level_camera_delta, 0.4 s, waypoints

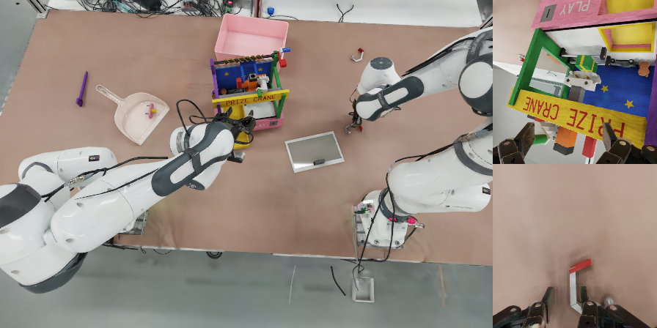R 496 1067 566, 11 99 -11, -23 -8 -97, 30. L -14 826 483, 37 34 86, -92 27 29, 75. Camera 1090, 1 95 32, 100 -1 0

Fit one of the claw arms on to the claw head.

R501504495500500500499 L500500500501500500501
